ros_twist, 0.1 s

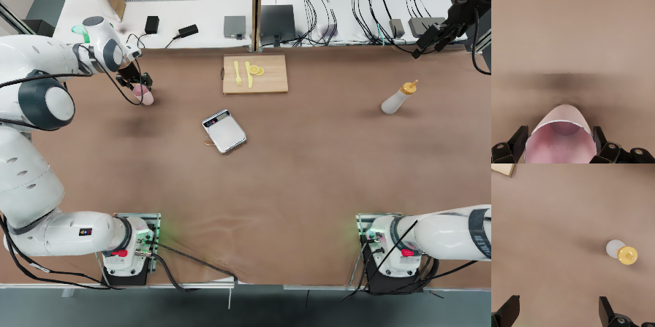R 526 -521 400, -3 6 -100, 38 -92 -7, 85. L 670 551 73, -1 0 -100, 4 -100 0, 73. Camera -17 32 929, 33 2 -94, 0 -100 -2

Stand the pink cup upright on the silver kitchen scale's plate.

right_twist: {linear: {x: 0.024, y: -0.091, z: -0.089}, angular: {x: 0.41, y: -0.30, z: 0.55}}
right_gripper: {position: 0.085}
left_twist: {linear: {x: -0.001, y: 0.001, z: 0.106}, angular: {x: 0.00, y: 0.00, z: 0.00}}
left_gripper: {position: 0.033}
